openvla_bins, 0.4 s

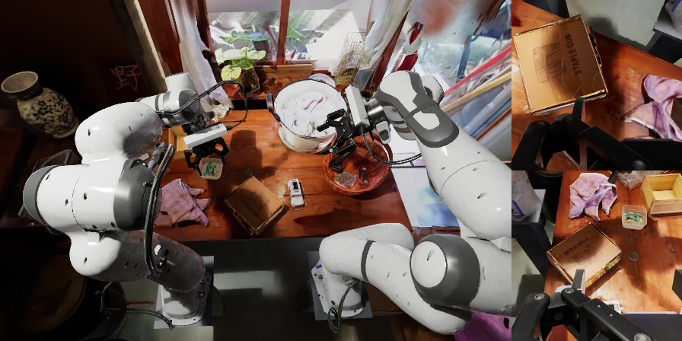R 208 -95 902, -75 36 55, -5 -86 50, 88. L -155 -1 1003, 24 84 50, -89 39 -23, 89. Camera 1105, 0 -50 -87

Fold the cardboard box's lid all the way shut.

done
